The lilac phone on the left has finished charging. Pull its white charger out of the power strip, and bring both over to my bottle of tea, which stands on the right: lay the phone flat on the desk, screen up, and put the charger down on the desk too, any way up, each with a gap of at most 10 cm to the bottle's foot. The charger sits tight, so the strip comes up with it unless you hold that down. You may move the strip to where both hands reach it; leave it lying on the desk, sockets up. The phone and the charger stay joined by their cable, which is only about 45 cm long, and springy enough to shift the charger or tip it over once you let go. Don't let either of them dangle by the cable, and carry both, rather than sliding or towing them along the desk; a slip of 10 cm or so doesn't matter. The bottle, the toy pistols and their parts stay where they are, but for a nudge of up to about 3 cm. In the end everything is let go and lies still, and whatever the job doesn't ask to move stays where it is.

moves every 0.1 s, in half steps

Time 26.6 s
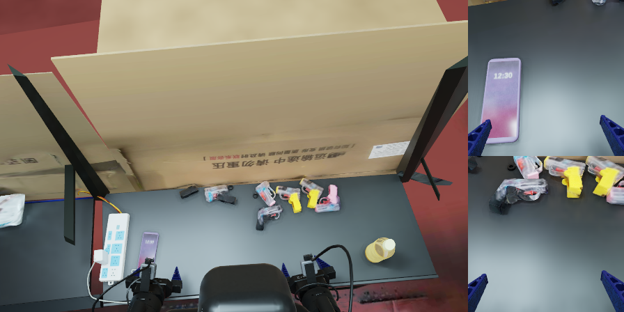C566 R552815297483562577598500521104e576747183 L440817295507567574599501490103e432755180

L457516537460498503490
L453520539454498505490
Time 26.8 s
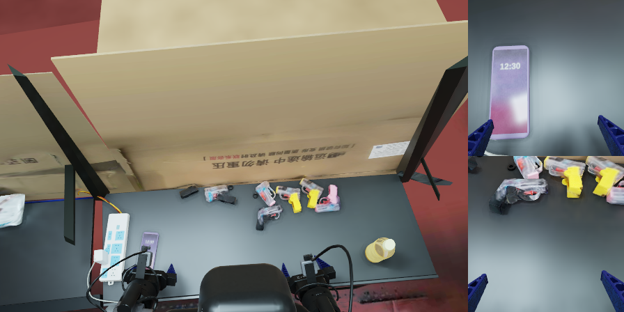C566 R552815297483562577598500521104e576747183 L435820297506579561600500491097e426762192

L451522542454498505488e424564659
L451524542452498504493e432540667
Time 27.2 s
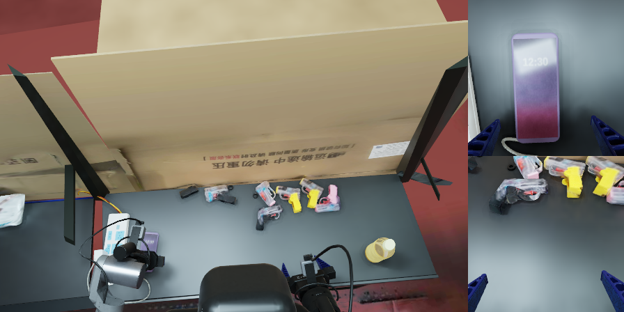C566 R552815297483562577598500521104e576747183 L426825304503595531600500492085e414770222

L479512516480498503500
L493500510e486494521
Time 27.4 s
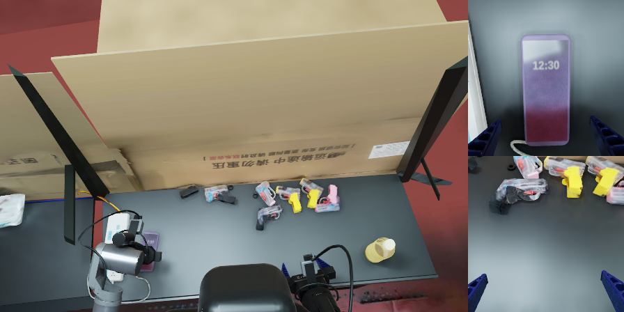C566 R552815297483562577598500521104e576747183 L424826305501597526600500493084e413770228

Le490494501
hold
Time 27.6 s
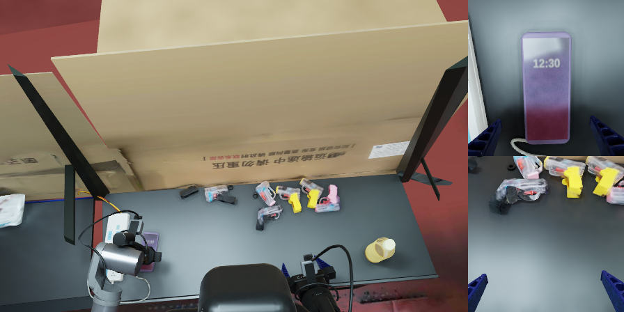C566 R552815297483562577598500521104e576747183 L424826305501597525600501493084e412770228

hold
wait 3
L501522508
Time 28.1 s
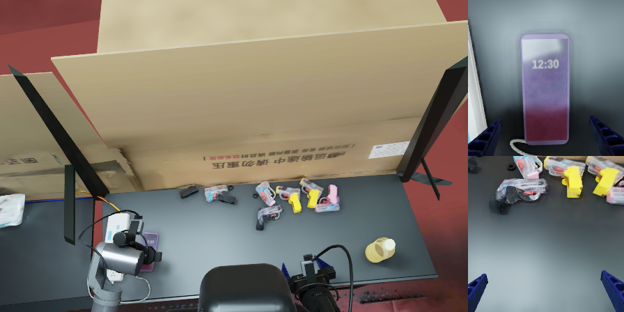C566 R552815297483562577598500521104e576747183 L424827306501597526600500493084e412770228

L501546514
L501548508
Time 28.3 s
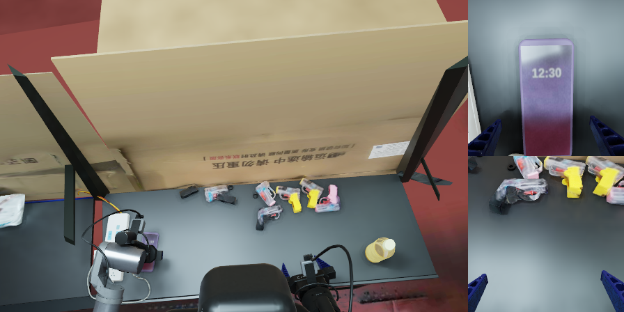C566 R552815297483562577598500521104e576747183 L424832307501597526600500493084e413770229

L502540506
L502530504e496498502
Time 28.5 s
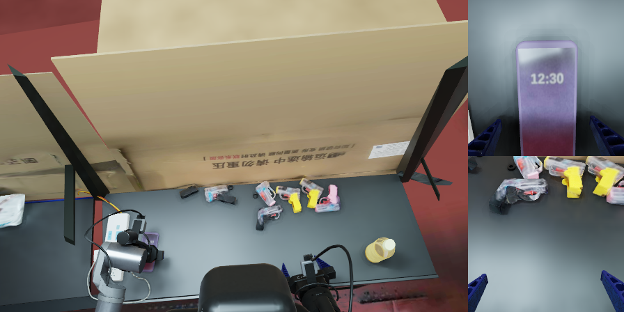C566 R552815297483562577598500521104e576747183 L425835308502597526600500493084e413771229

L502524500e494496500
L498512498500500500460
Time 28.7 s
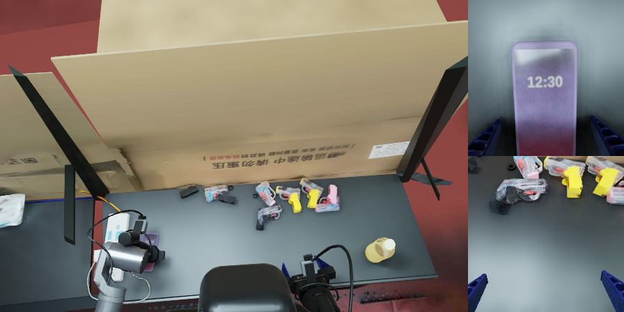C566 R552815297483562577598500521104e576747183 L425837308502597526600500493077e413770229

L498504498500500500460
L498500498500500500460
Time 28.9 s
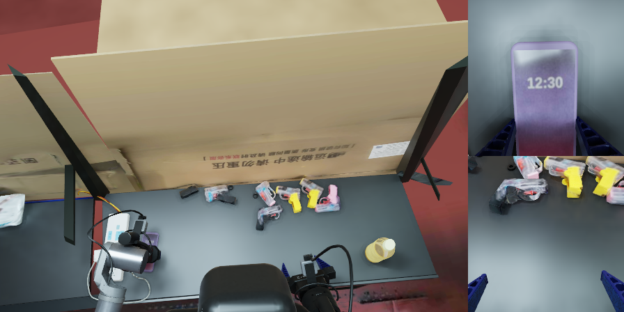C566 R552815297483562577598500521104e576747183 L425838308502597526600500493056e413770229

L498500498500500500460
L498500498500500500460
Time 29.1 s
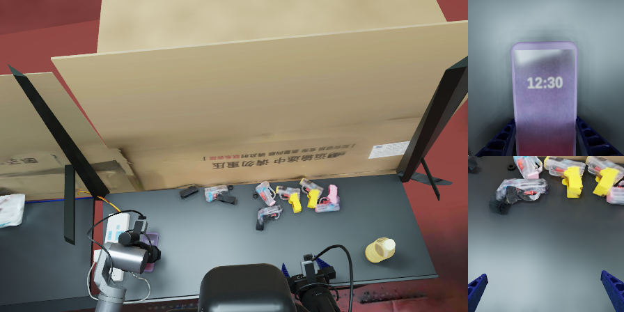C566 R552815297483562577598500521104e576747183 L425838308502597526600500493056e413770229

L498500498500500500460
hold
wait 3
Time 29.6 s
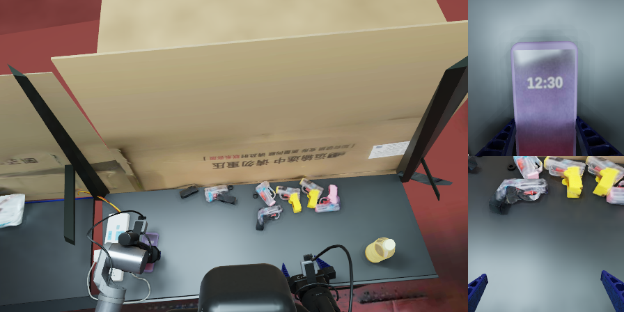C566 R552815297483562577598500521104e576747183 L425838308502597526600500493056e413770229

L512478503
L526454506
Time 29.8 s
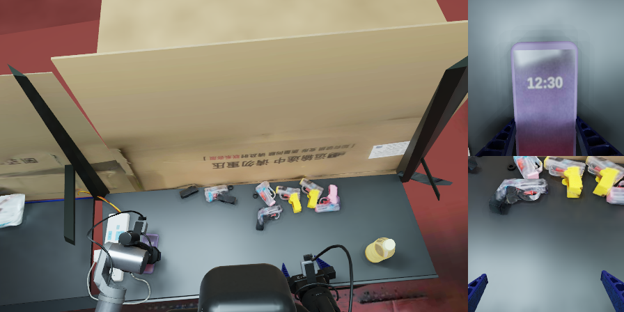C566 R552815297483562577598500521104e576747183 L426835307501597525600500493056e413771229

L549452520502482500490
L563464523502462500490
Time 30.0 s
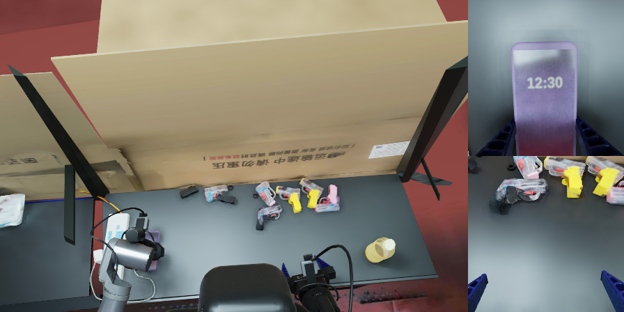C566 R552815297483562577598500521104e576747183 L430831308498597525600501504056e416772233

L584480524502454498490e555522544
L588490527502450498490e559518548
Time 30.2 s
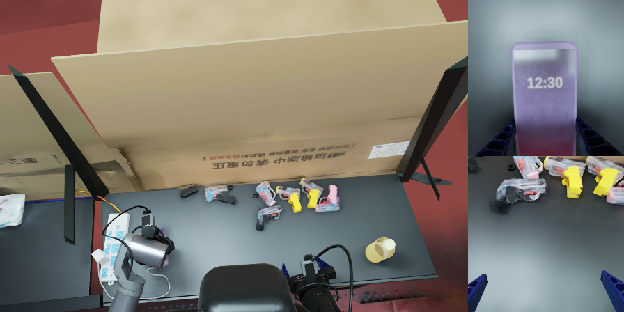C566 R552815297483562577598500521104e576747183 L438829311493597524597501524056e423774237

L592496525502452498490
L590498525502450498490
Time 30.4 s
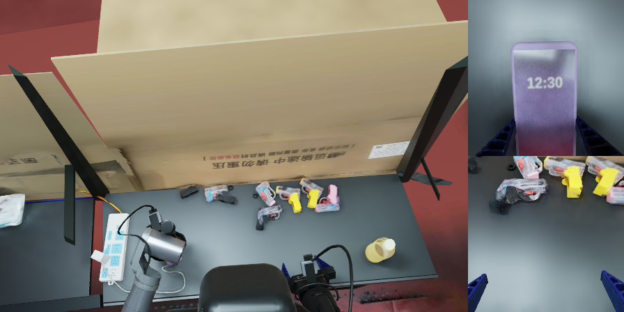C566 R552815297483562577598500521104e576747183 L447829313488597523590501543056e431776242

L591500523500448498490
L589500523500448500490e564494559
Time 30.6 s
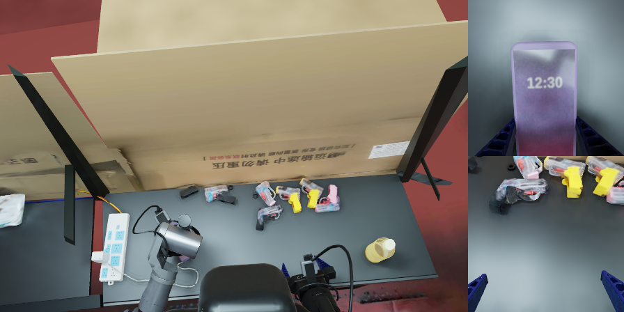C566 R552815297483562577598500521104e576747183 L456829315484597520579500561056e439777247

L577508520500458500490e540488555
L563514519500470500490
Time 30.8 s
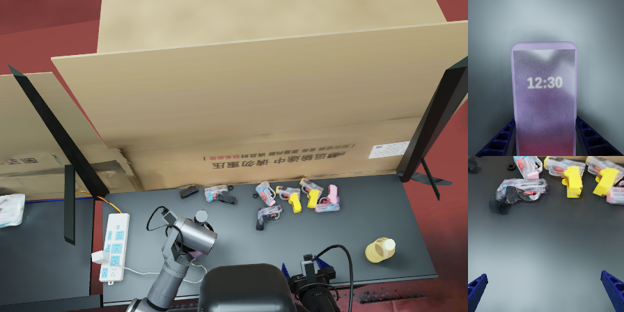C566 R552815297483562577598500521104e576747183 L462831317481597517569500572056e444776252

L541528511500484500490
L522536506
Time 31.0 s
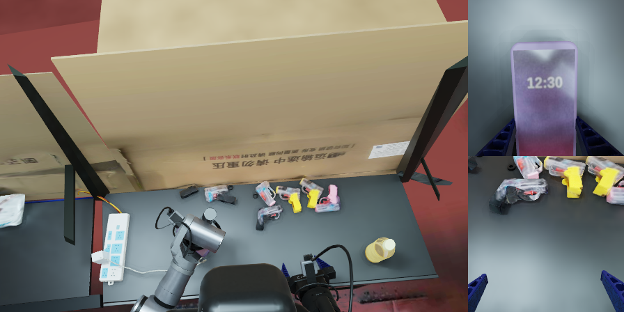C566 R552815297483562577598500521104e576747183 L466834318481597517566500575056e446775253

L506532500e473494514
L506522500e465492517
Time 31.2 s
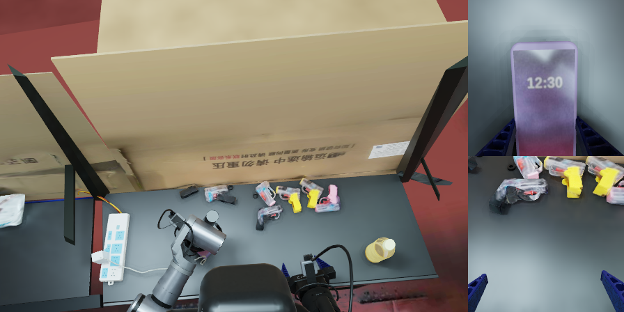C566 R552815297483562577598500521104e576747183 L467837317481597516566501575056e444775254

L497506508502502502528
L504500504502502500528
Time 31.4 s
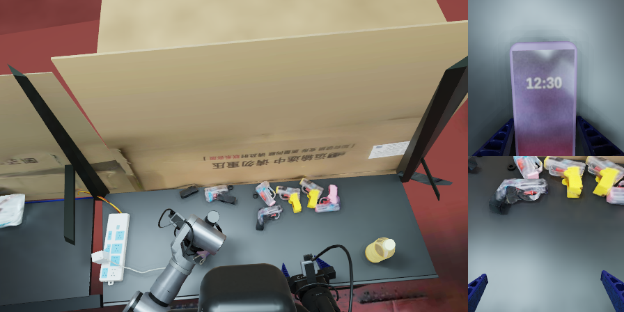C566 R552815297483562577598500521104e576747183 L466838318480597517566501575069e443775255

L504500502502502500523
L504500502500500500505
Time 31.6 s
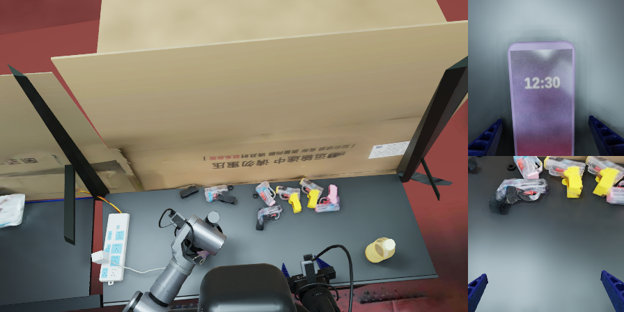C566 R552815297483562577598500521104e576747183 L467838318480597517567500575082e443775255

hold
hold
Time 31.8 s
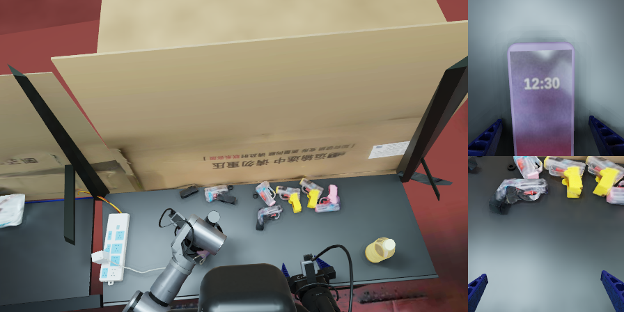C566 R552815297483562577598500521104e576747183 L467838318480597517567501575083e443774255

hold
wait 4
R488494523492484495500 L492476499
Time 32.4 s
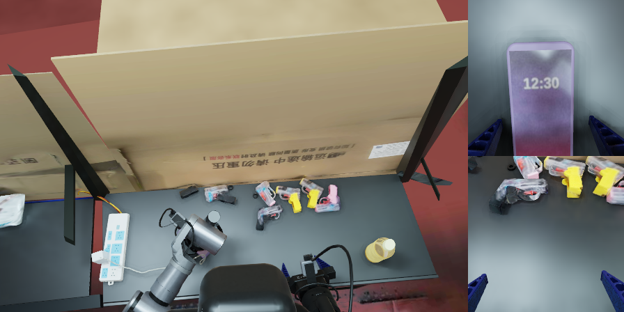C566 R552815297482563575597500523104e578748185 L467837318480597516566501575083e443774255

R477488546486470493500 L484452501
R466470576487458489500 L459430507502506500500
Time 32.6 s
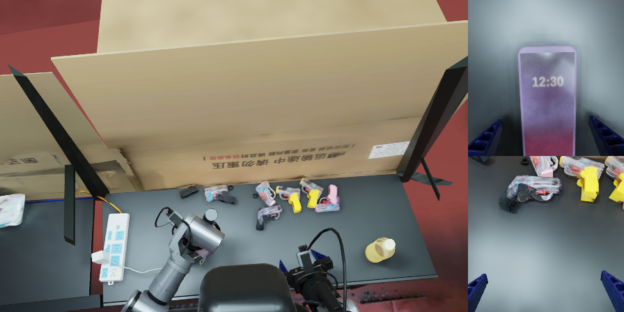C566 R549814302475569568593499536104e588753195 L465832317482597515566501575083e438772258

R460470581481452487500 L441420506500510498500e339418584
R454470583483448487500 L405436509500526502500
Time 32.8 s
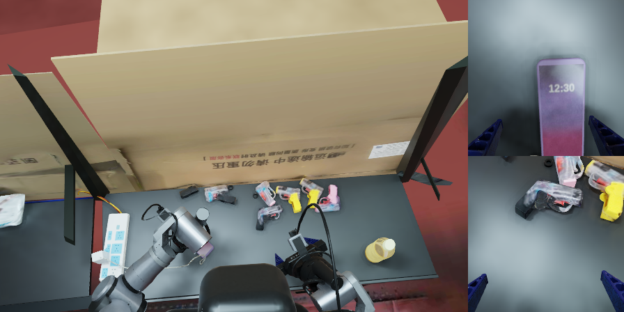C566 R544812309466575556585499553104e598758215 L457824317483597516571501571083e422765264

R453480573481448487500 L397458508496540500500
R440492558489464491500 L392476498492540497506
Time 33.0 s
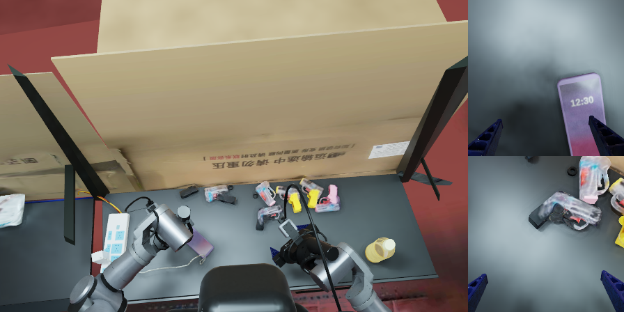C566 R538810316460580545575500566104e602760234 L446821318487598515581502559084e410759263

R426496549498478496500 L388478500492538495506e394426474
R404514519500488502494 L386482496492536495506e402418473
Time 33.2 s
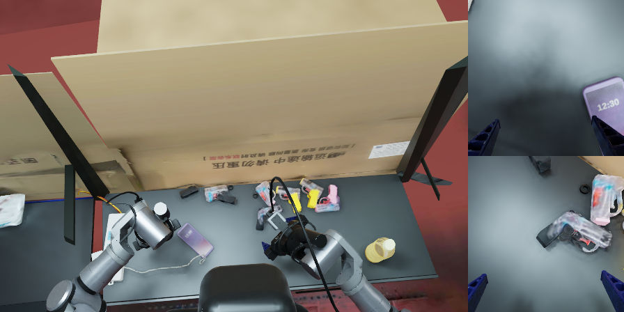C566 R530810320458580542571499571103e598763243 L435819317491599514589501546088e400752260

R395520508504494504494 L382482499492538499500
R388528490504496506493 L386484496490538497500
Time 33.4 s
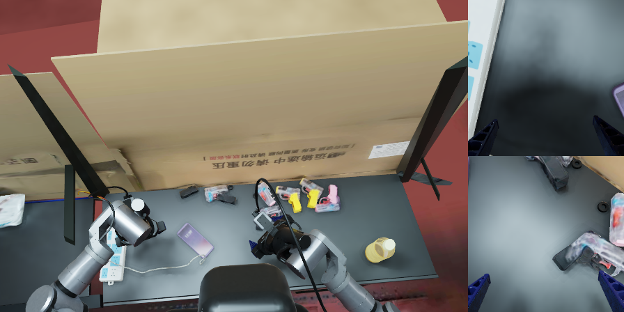C566 R519813321456579543570499572098e591768246 L423817317495599511595502531090e392744257

R391528488504496506500 L384482497492536497500
R389530484503496508494 L386484498492534497505
